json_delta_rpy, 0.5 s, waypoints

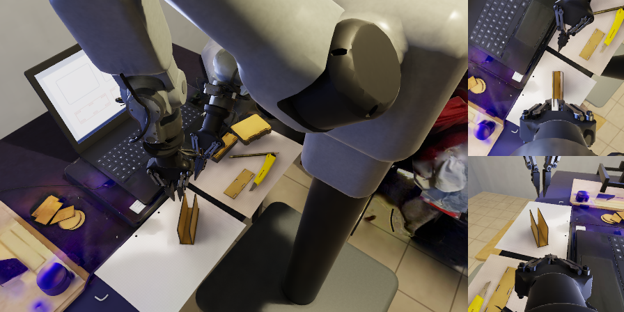R 309 151 50, -19 73 -66, 97 25 0, 0. L 251 263 139, -2 3 -100, -82 -57 0, 14. Camera -107 516 763, 41 -51 -75, -78 -62 0

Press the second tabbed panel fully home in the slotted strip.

{"right": {"position": {"x": 0.6, "y": 4.1, "z": 10.3}, "rotation": {"roll": 1.2, "pitch": 0.0, "yaw": 0.2}}, "left": {"position": {"x": 4.1, "y": -6.3, "z": 1.2}, "rotation": {"roll": -1.0, "pitch": -0.6, "yaw": 0.0}}}
